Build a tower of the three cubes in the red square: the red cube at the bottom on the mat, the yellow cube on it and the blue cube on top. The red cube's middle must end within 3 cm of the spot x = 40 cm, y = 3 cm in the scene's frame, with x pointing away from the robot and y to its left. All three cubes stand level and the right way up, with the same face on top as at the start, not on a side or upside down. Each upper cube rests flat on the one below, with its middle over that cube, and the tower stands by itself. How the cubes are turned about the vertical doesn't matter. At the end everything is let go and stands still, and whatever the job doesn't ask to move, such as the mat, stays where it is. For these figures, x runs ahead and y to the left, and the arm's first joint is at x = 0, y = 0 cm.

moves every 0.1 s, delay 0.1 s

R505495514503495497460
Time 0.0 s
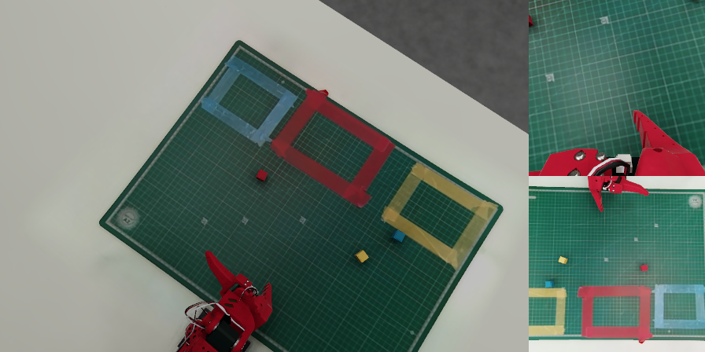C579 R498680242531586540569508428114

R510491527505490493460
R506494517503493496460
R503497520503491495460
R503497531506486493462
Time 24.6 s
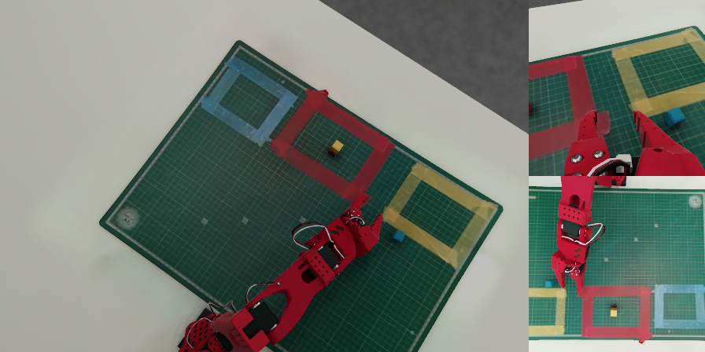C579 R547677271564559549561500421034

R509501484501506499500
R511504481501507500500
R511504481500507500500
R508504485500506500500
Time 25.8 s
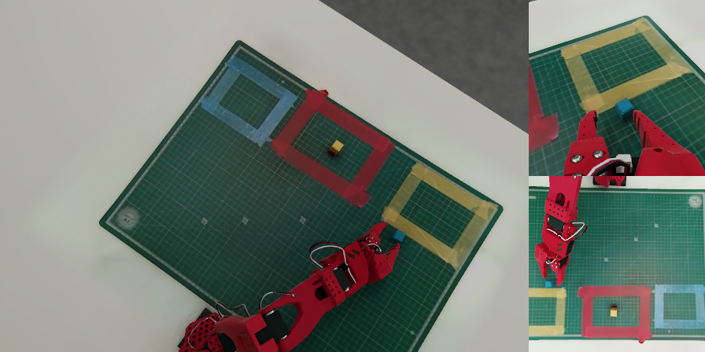C579 R555681260571558539548500412034

R503499497
R503500496
R503500496
R502499497
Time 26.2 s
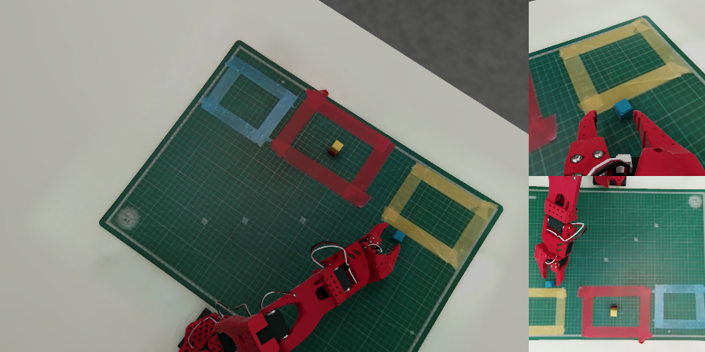C579 R556681260572558539548500412034

hold
hold
hold
hold
hold
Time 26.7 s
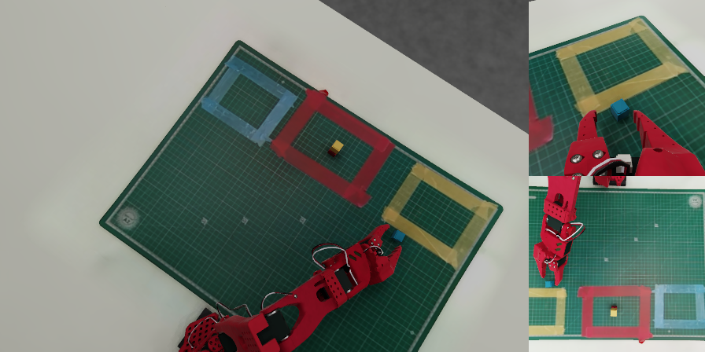C579 R556681259572558538547500412034

hold
R504505501
R507509502
R507511502
R505506503
R504505502
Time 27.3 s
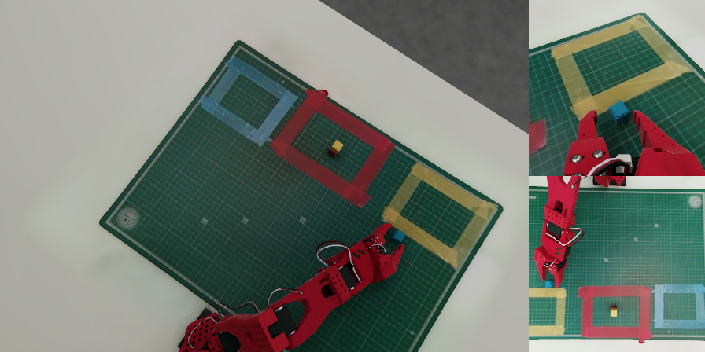C579 R558684260572558538547500412034

R504506502
R504507502
R504505502
R504505502
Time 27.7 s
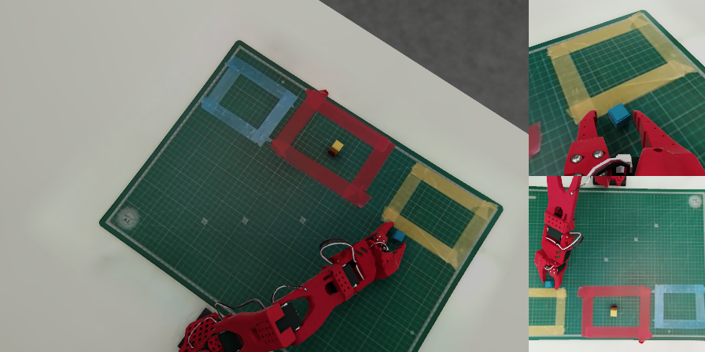C579 R560686261572558538547500412034

R502503501
hold
hold
hold
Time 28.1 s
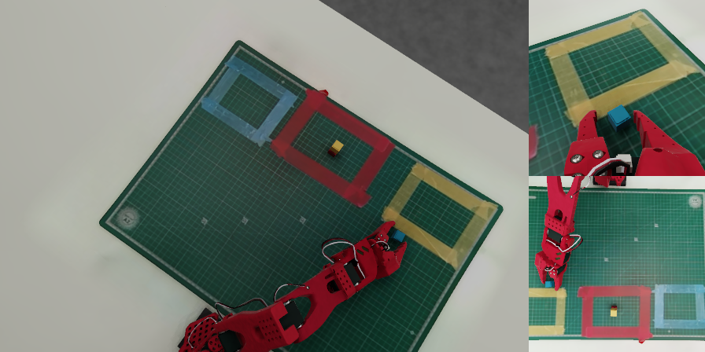C579 R561687261572558538547500412034

R500500500500500500492
R500501500500500500492
R500500500500500500484
R500500500500500500484
R500501500500500500485
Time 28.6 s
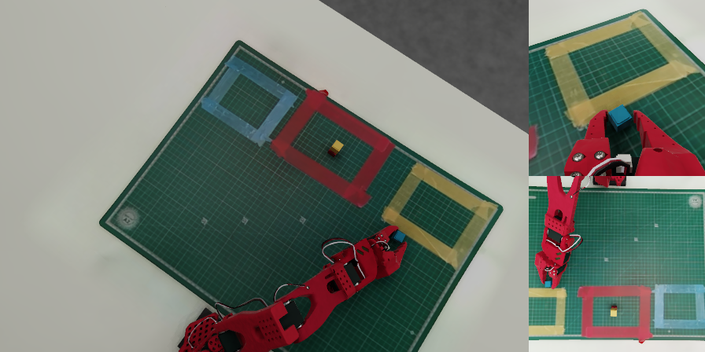C579 R561687261572558538547500412022

R500501500500500500487
R500500500500500500492
R500500500500500500492
R496483504500498500492
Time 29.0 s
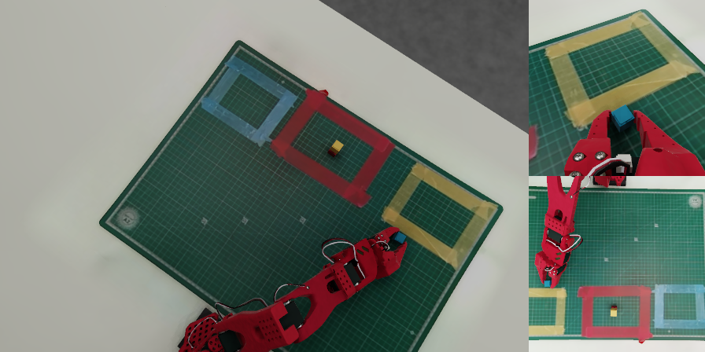C579 R561687261572557538547500412020

R491467508500497500490
R487467519500493499490
R483479527500490500490
R484484528500490500490
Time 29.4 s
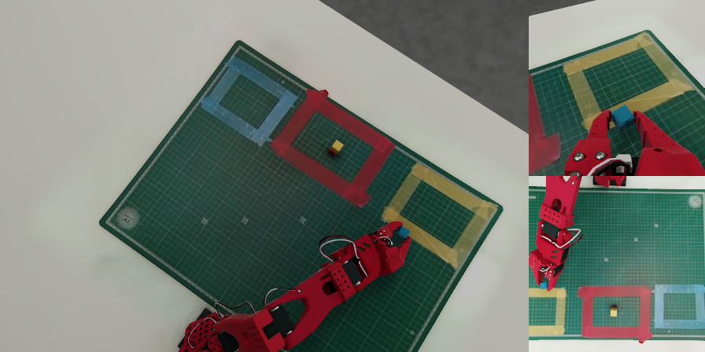C579 R558678264570558542551500414020

R485486528501490499490
R480490532500488499490
R478492533500488500490
R486494522501492500490
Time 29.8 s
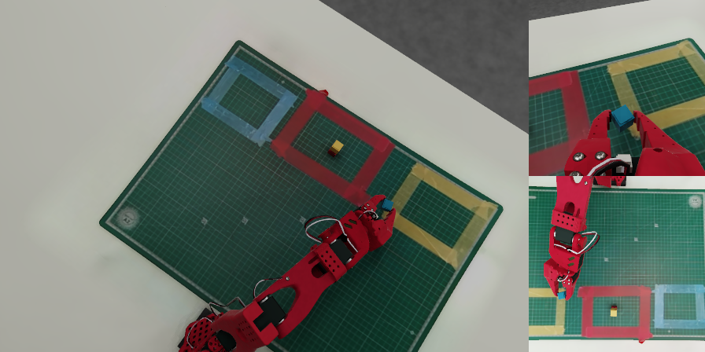C579 R550673277563558553564500423020

R484495522500492499490
R478497526500489500490
R473496531500488500490
R483498520499492501490
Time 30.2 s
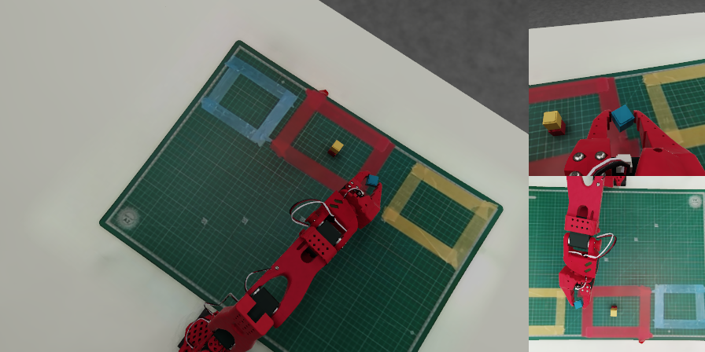C579 R544671286557556560572500431020

R483500518500493500490
R482501519500492500490
R481501519500492500490
R485500515500494500490
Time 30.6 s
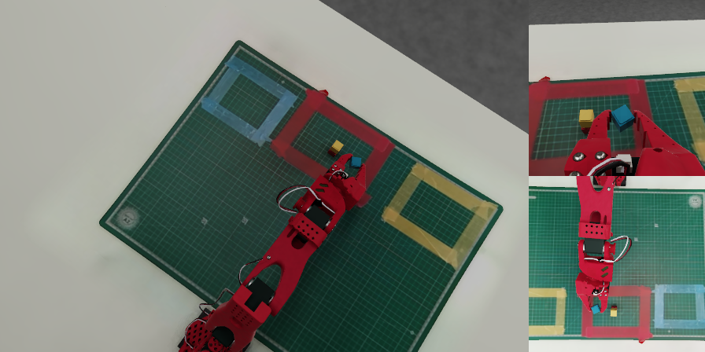C579 R537671293551556565579500439020

R487501512499495501490
R489500511500495500490
R492500507500497500490
R493502506
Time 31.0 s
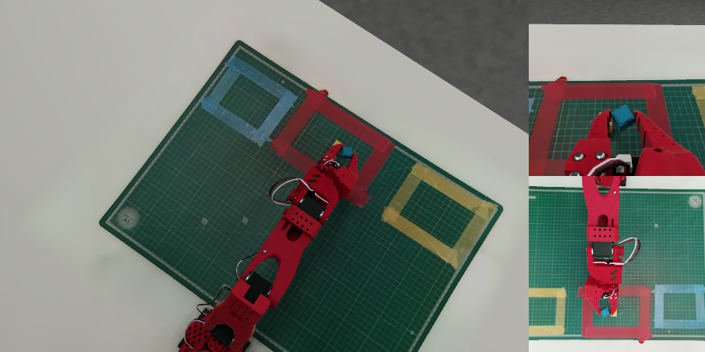C579 R534671297547556568582500443020

R494503507500497500490
R493505508499497500490
R494504508
R494504507500497500490
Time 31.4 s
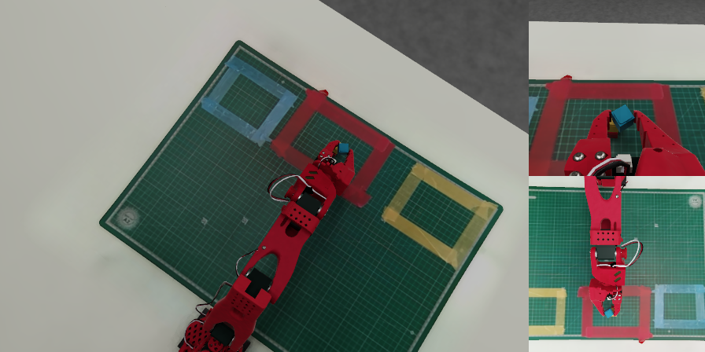C579 R533673299546556569583500445020

R494502505
R495500504
R496499503
R497499502
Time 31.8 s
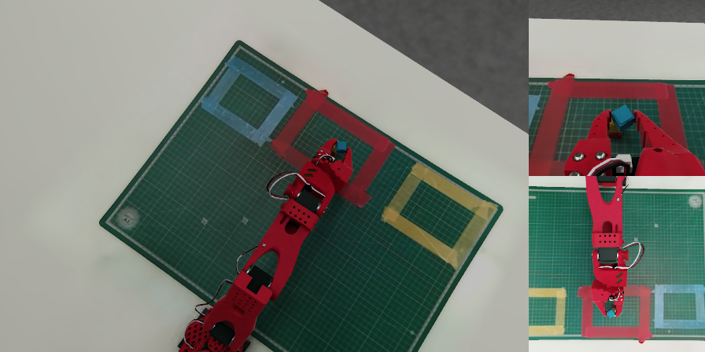C579 R532673300545557569584500445020

R496500502
R496500502
R497500502
hold
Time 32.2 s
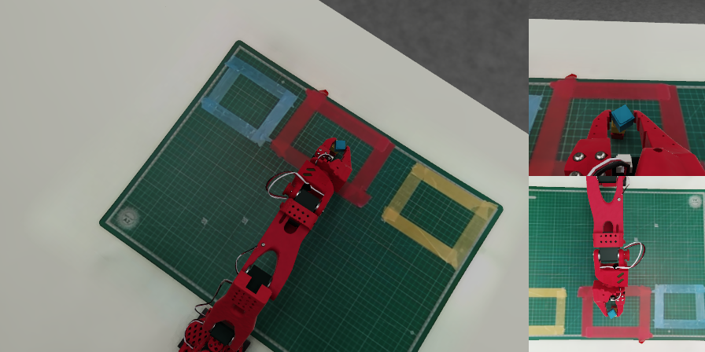C579 R531673300544557569584500446020

hold
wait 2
R501502502
R500504504
R500504503
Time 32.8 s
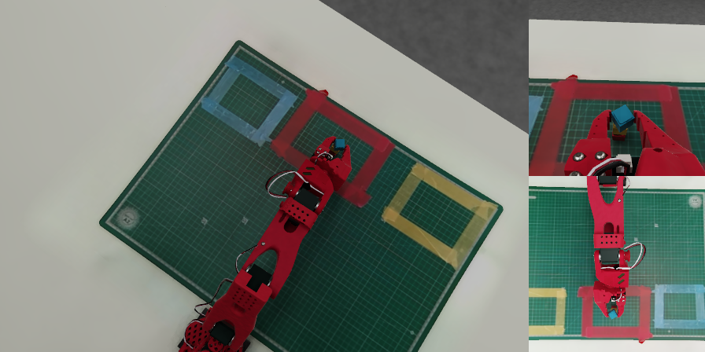C579 R531674301544556570584500447020

R501504502
R502505502
R501503501
hold
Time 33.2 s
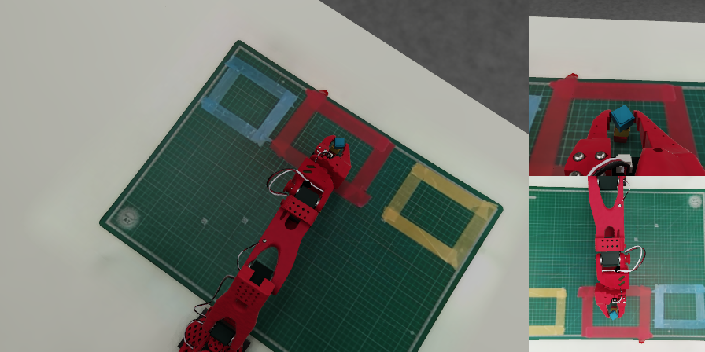C579 R532676302544557570585500447020

hold
hold
hold
R500500500500500500515
R500500500500500500515
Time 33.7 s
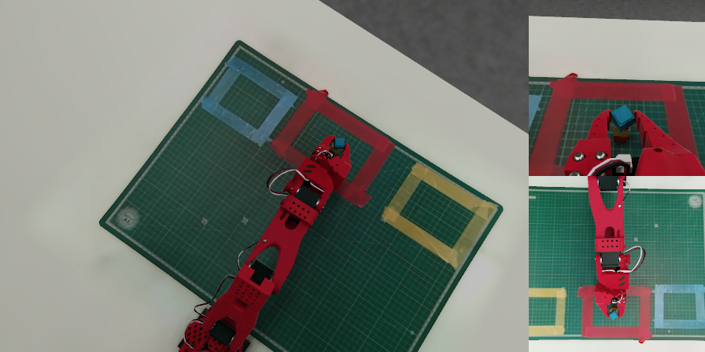C579 R532676302544557570585500447021

R500500500500500500511
hold
hold
hold
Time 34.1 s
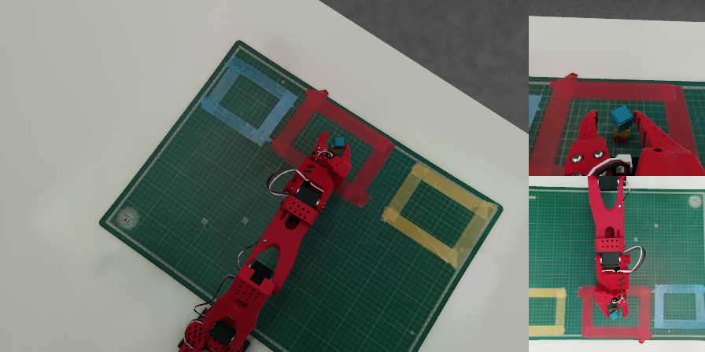C579 R532676302544557570585500447033

hold
R503499497500501500500
R506496494500502500500
R500491488
R493482483
R489479477
R486481474
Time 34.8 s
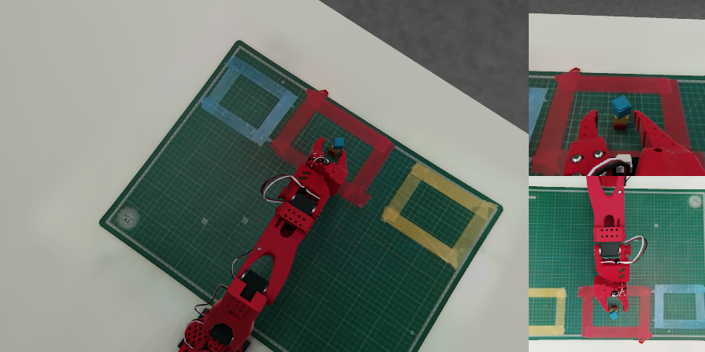C579 R529672297543559569585500447033

R489487479
R494495487
R497498491
R498497492
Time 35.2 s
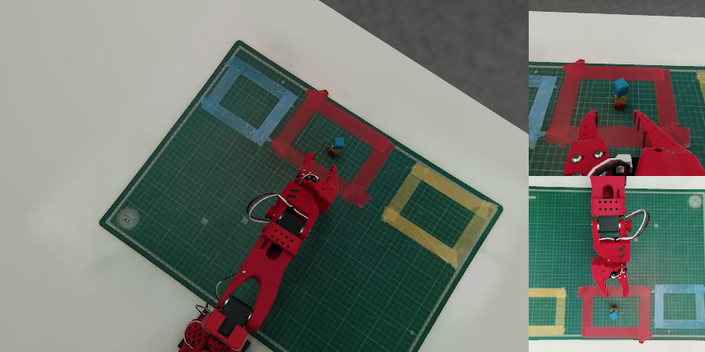C579 R524667290543559568585500447033

R499497493
R499498493
R498497493
R499497493
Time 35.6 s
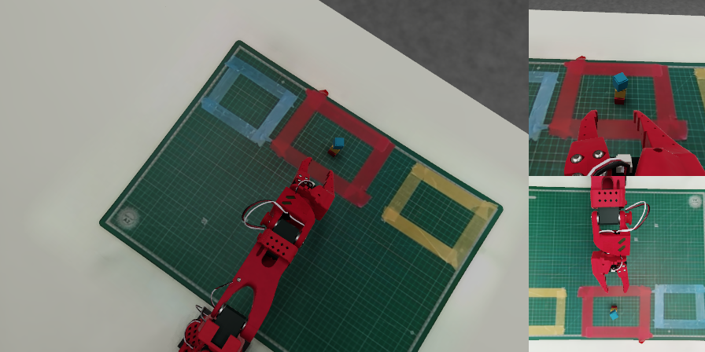C579 R523667288543559568585500447033

R501498496
R501500498
R502499498
R502499498
